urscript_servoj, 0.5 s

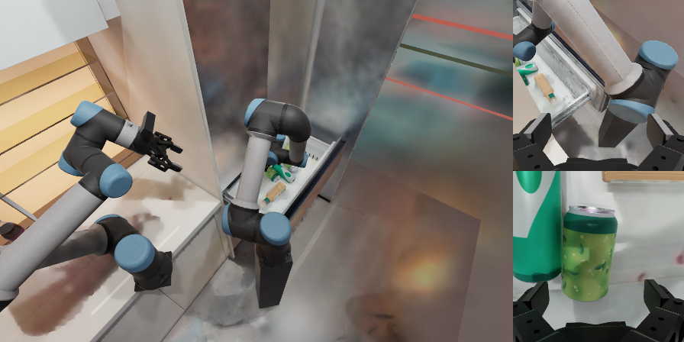R joints -208 -40 109 -160 -82 114, 587 -371 161, 9 11 -99, -62 78 3, 85. L joints -228 -135 122 -111 -122 29, 194 44 757, -7 -70 -71, -99 -1 11, 84. Camera -386 -110 1381, 61 -11 -78, -18 -98 0
servoj([-3.6272, -0.7025, 1.8960, -2.7914, -1.4282, 1.9866]) # right
rq_move(1) # right
servoj([-3.9723, -2.3497, 2.1370, -1.9396, -2.1257, 0.5101]) # left
rq_move(2) # left

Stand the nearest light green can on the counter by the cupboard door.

servoj([-3.6195, -0.6965, 1.8795, -2.7921, -1.4208, 2.0865]) # right
